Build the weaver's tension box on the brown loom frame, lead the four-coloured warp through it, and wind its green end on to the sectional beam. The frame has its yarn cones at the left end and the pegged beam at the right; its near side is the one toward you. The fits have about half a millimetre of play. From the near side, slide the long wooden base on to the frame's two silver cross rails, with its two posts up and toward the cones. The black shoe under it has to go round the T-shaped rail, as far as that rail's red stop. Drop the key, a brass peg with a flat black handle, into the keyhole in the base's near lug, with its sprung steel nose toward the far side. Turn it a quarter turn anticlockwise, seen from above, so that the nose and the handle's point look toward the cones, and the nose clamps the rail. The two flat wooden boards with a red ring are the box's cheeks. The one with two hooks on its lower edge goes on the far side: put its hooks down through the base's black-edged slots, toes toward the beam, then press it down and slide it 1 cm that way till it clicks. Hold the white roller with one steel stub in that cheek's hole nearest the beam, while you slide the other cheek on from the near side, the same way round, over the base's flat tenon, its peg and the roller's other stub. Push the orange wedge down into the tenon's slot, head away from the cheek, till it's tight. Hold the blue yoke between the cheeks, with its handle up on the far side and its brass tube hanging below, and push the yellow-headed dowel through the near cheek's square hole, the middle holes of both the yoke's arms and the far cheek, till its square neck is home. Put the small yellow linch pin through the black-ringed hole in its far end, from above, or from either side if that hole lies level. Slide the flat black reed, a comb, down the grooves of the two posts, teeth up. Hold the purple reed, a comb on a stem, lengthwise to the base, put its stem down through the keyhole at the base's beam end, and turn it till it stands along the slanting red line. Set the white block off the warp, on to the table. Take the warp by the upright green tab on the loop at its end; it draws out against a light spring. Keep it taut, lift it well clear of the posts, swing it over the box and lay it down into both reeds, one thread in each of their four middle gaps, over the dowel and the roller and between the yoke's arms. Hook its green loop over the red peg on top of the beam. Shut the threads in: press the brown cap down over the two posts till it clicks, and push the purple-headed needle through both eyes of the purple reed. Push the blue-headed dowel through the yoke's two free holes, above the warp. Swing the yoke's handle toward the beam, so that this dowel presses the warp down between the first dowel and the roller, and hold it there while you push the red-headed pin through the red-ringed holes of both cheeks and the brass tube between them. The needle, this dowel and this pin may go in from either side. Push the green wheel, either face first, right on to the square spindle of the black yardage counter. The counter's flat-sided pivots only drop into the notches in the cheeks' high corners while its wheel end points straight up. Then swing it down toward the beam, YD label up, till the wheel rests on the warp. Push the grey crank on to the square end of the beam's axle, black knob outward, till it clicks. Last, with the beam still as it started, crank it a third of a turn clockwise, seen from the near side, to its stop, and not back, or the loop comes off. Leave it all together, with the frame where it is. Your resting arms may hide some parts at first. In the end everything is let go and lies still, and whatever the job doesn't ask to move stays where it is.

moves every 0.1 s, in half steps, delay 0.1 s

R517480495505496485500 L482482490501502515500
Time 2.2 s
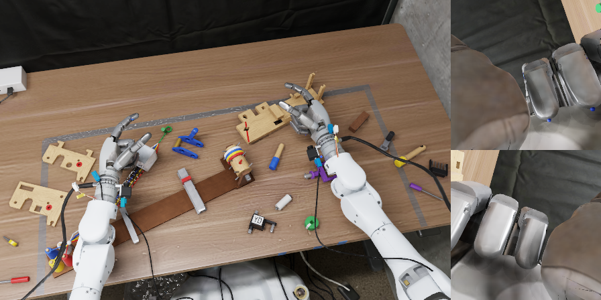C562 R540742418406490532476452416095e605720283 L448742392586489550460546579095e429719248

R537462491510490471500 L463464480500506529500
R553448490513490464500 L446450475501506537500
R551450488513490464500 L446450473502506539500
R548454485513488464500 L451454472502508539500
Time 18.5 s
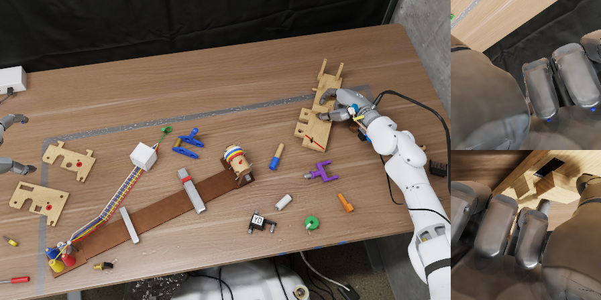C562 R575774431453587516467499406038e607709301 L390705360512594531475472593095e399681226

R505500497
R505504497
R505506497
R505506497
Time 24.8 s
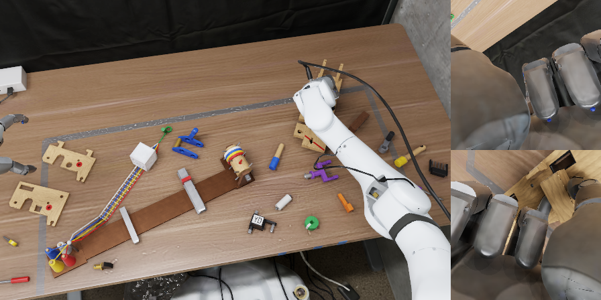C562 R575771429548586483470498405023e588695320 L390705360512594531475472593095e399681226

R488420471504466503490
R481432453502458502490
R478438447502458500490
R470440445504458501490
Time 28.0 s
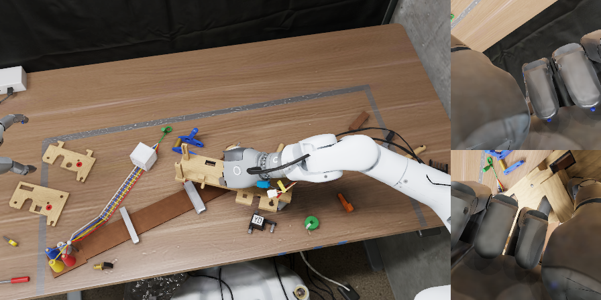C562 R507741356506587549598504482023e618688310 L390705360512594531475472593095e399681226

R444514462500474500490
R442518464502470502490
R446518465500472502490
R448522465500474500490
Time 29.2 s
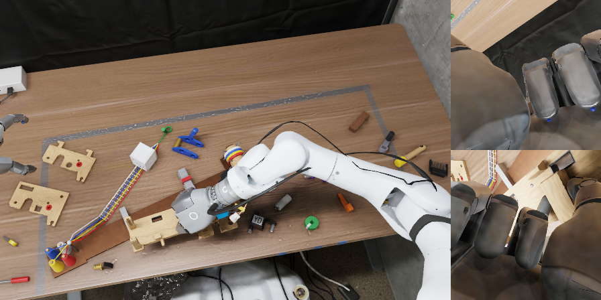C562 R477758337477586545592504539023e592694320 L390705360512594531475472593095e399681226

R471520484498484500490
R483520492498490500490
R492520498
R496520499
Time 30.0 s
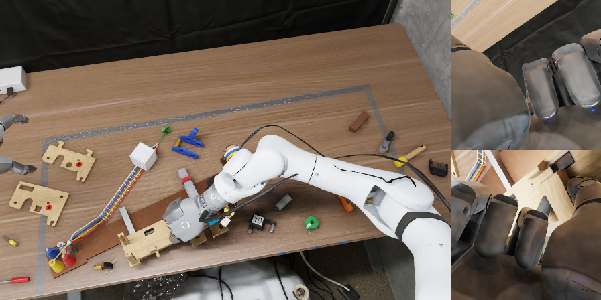C562 R473765336473586543588504546023e586694321 L390705360512594531475472593095e399681226

R497514495e497494504
R500508500
hold
R498496502
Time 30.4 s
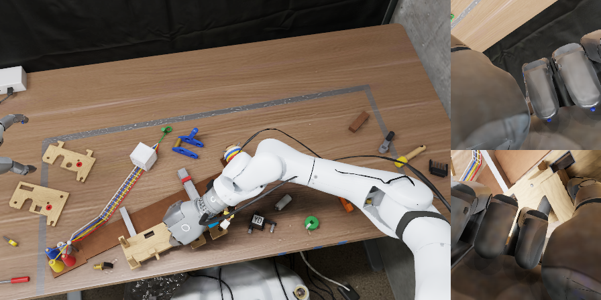C562 R473768335473586543588504547023e586694322 L390705360512594531475472593095e399681226

R498494502
R498496502
R498496502
hold
hold
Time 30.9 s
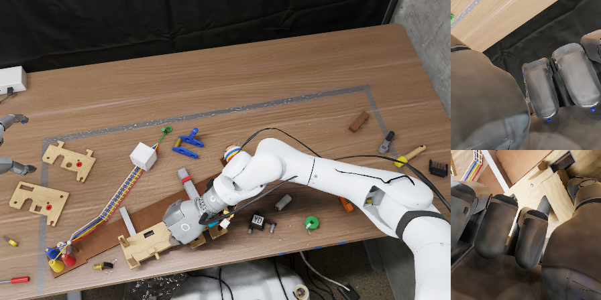C562 R473767335473586543588505547023e586694322 L390705360512594531475472593095e399681226

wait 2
L520516492493502493500
L540534484484504487500
L551548480478506485485
L553550478478508485485
L545540481482506488500e504516509
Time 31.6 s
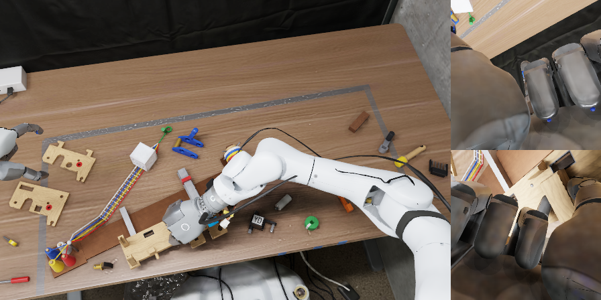C562 R473767335473586543588505547023e586694322 L399712356523595519477487596080e399682227

L544540482482506488500e506522511
L552538484481506484500
L548536483482506486500
L547540481482506486500
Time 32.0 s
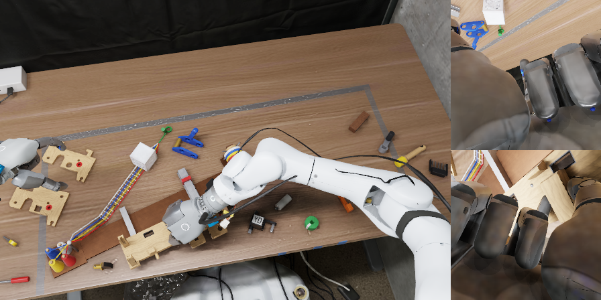C562 R473767335473586543588505547023e586694322 L408720352533594505480502598080e400684228

L551542480481506484500
L546542483480506486500
L548542483480508488500
L551542482480508486500e508522520
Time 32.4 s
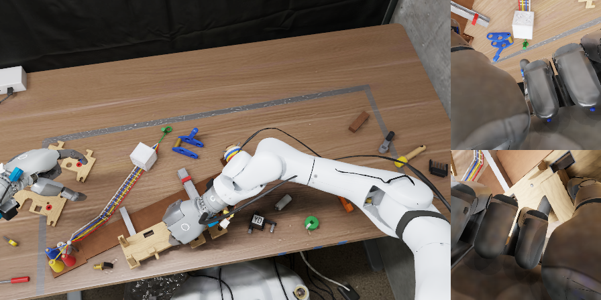C562 R473767335473586543588505547023e586694322 L418728348543590491485517597080e400686230

L546540483482506486500e509524516
L548538485483504484500
L551542482481506484500
L546540483480506486500
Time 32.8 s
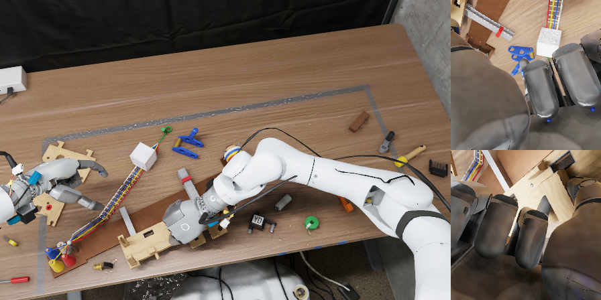C562 R473767335473586543588505547023e586694322 L428737344551583477492531595080e402690234

L544540484482506486500
L542534486484506487500
L538532485486504489500
L531524490487502491500
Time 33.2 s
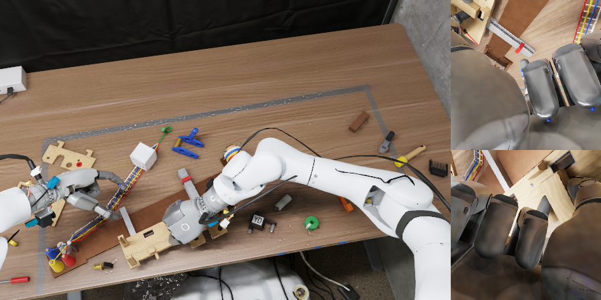C562 R473767335473586543588505547023e586694322 L436744341557575466499542591080e404694237

L524518493491502492500
L519514496493504494500
L515512495495502495500
L513510497495502495500e496492507
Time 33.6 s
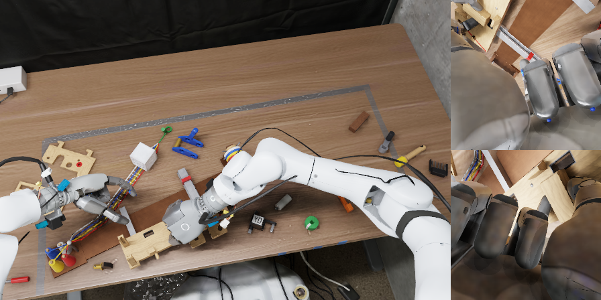C562 R473767335473586543588505547023e586694322 L440747339560570461502547588080e405695239

L511510496495502497500e494490507
L507512495494502499500
L509508498
L509508498496500497500
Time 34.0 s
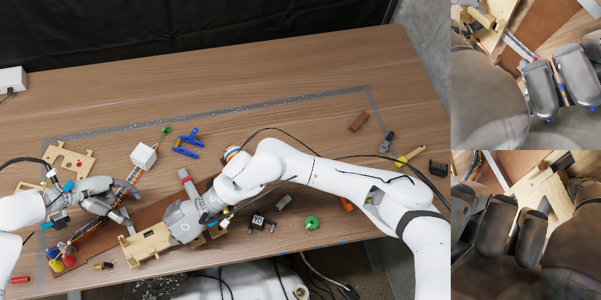C562 R473767335473586543588505547023e586694322 L442749338561567458504550586080e405695240

L507504497
hold
hold
hold
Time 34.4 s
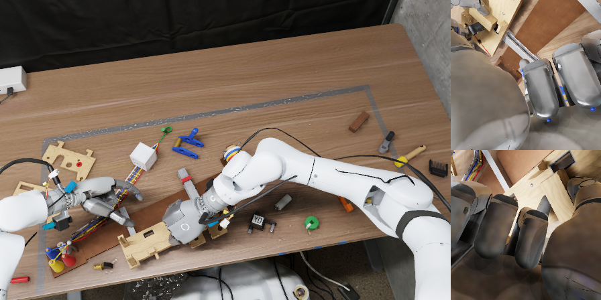C562 R473767335473586543588505547023e585694322 L443750338562566457504551586080e405695240

R502508500500498498490
R502514500
R504518501
R504520499
R502520498
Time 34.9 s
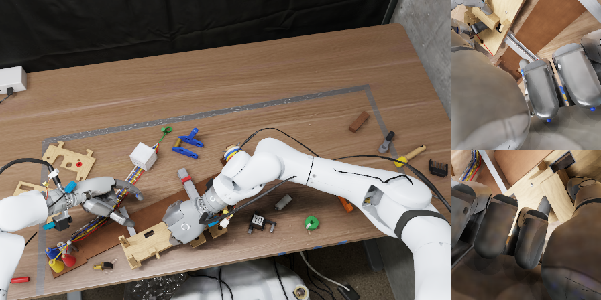C562 R473769336473586543588504547023e585694322 L443750338562566457504551586080e405695240

R503522496
R503518496
R503510496
R503506496
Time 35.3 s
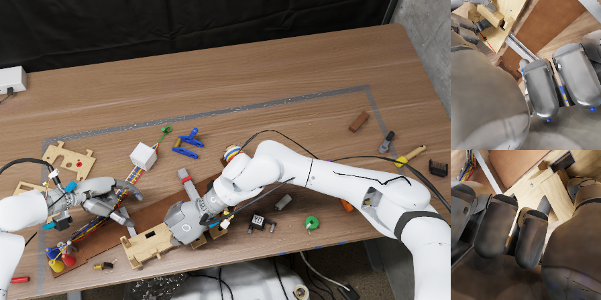C562 R473772336473586543588504547023e585695321 L443750338562566457504551586080e405695240

R501504496
R501504496
R500504498
R500504498
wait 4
R499500506500498498490
R496502511
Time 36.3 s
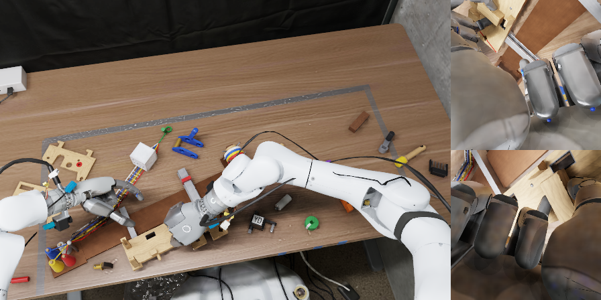C562 R473772336473587542588504548023e584695321 L443750338562566457504551586080e405695240

R496500509
R499500506
hold
hold
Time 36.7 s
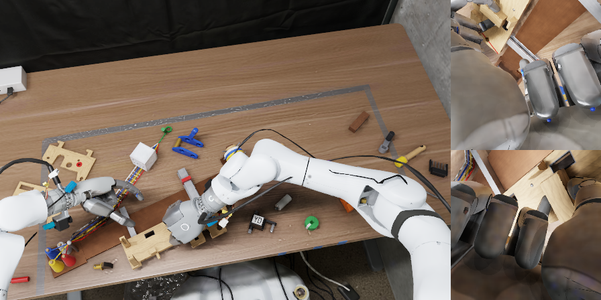C562 R472772337473587542588504548023e583694322 L443750338562566457504551586080e405695240

hold
R504498503498500500490
R504498503
hold
hold
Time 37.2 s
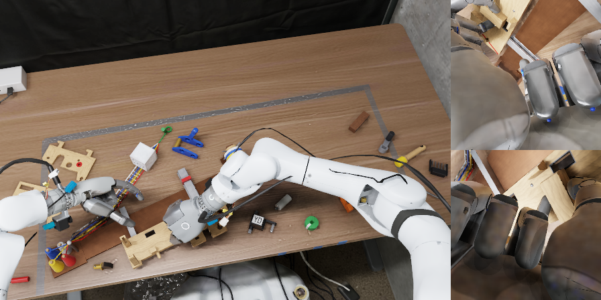C562 R473772337473587542588504548023e583694322 L443750338562566457504551586080e405695240

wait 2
R498500502
R497500505
R496500507
R496500507
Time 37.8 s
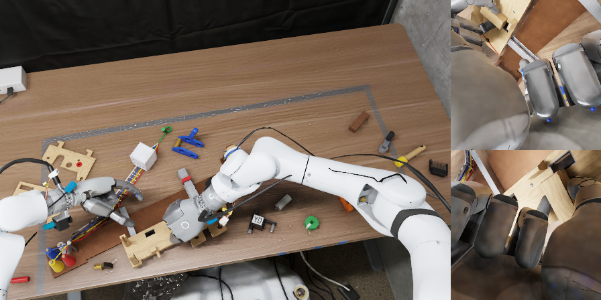C562 R472772338473587541588504548023e582693322 L443750338562566457504551586080e405695240

R494500509
R492500511
R493500513
R493500513
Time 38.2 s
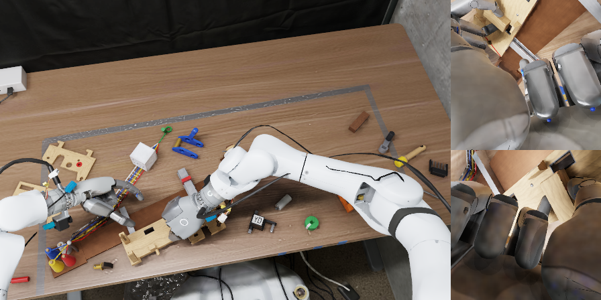C562 R471772340473587541587504548023e581693323 L443750338562566457504551586080e405695240

R493500515
R493500515
R493500515
R492500517
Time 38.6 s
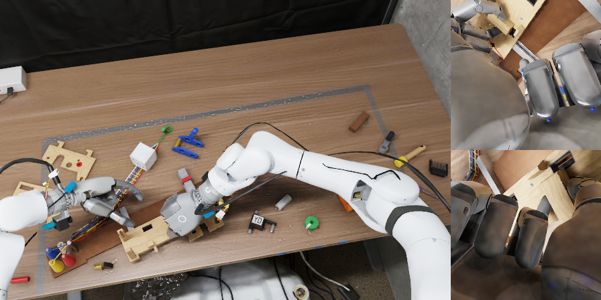C562 R470772342473587541587504548023e579692324 L443750338562566457504551586080e405695240

R493500515
R493500515
R492500519
R492500517
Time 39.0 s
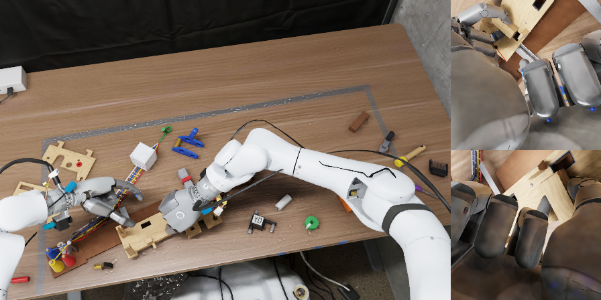C562 R469772344473587541587504548023e576691324 L443750338562566457504551586080e405695240

R493500515
R492500517
R493500515
R492500517
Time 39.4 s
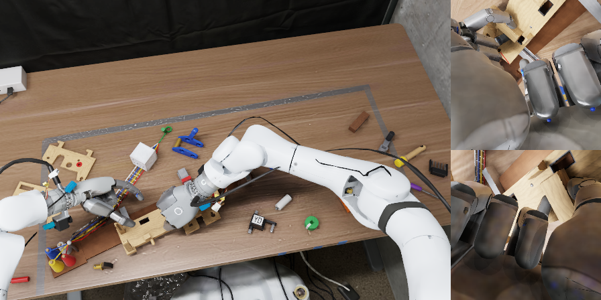C562 R468772346473587541587504548023e574690325 L443750338562566457504551586080e405695240

R492500517
R493500515
R493500515
R492500517
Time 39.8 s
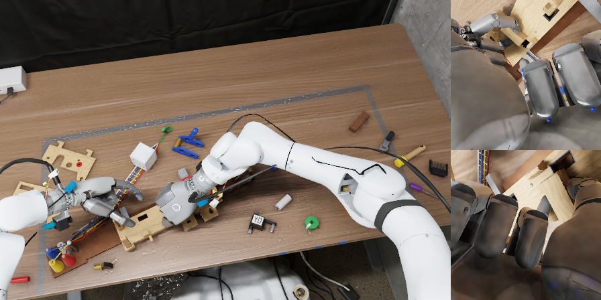C562 R466772349473587541587504548023e571689325 L443750338562566457504551586080e405695240

R495500515
R495498515
R492500517
R492500517
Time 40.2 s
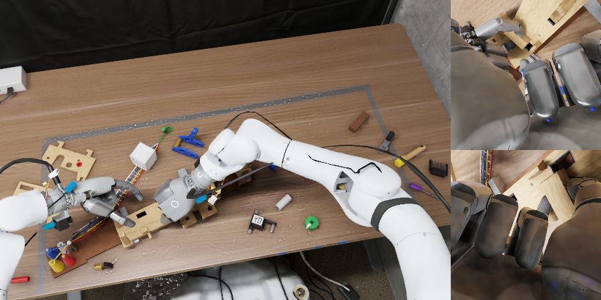C562 R465772351473587541587504548023e569687326 L443750338562566457504551586080e405695240

R492498517
R492500517
R492500517
R496500511
